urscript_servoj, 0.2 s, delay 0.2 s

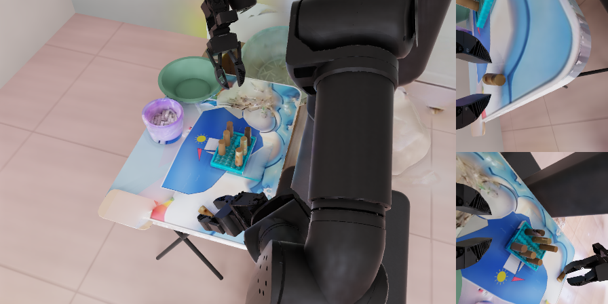R joints -33 -47 63 -72 -6 -33 77, 275 -169 100, -46 57 -68, 78 62 0, 34. L joints 17 67 -55 -114 -137 6 -30, 214 216 32, 65 -29 -71, 40 91 0, 46. Camera 23 671 892, 19 -59 -79, -95 -30 0
servoj([-0.5769, -0.8143, 1.0976, -1.2497, -0.0978, -0.5741, 1.3398]) # right
rq_move(164) # right
servoj([0.3049, 1.1660, -0.9597, -1.9869, -2.3939, 0.1048, -0.5198]) # left
rq_move(130) # left

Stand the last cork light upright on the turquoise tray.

rq_move(165) # right
servoj([0.2967, 1.1342, -0.9651, -1.9382, -2.4095, 0.1188, -0.5026]) # left
rq_move(255) # left
